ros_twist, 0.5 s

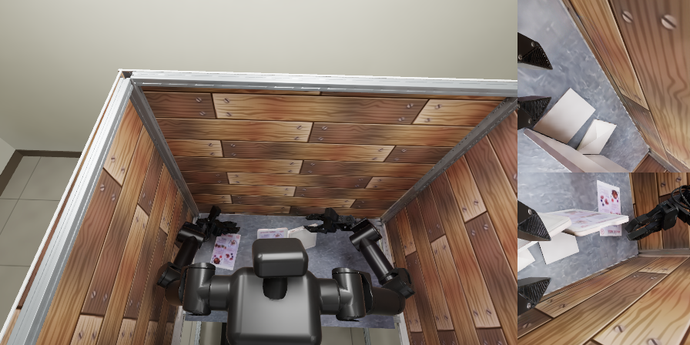R 408 -200 255, 22 74 -63, 97 -25 3, 43. L 415 182 129, 27 -73 -63, -72 -59 36, 33. Camera -107 47 1630, 51 1 -86, 3 -100 1

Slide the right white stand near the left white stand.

right_twist: {linear: {x: 0.008, y: -0.037, z: -0.005}, angular: {x: -0.36, y: 0.12, z: 0.30}}
right_gripper: {position: 0.048}
left_twist: {linear: {x: -0.004, y: 0.066, z: -0.077}, angular: {x: 0.30, y: 0.16, z: 0.25}}
left_gripper: {position: 0.034}
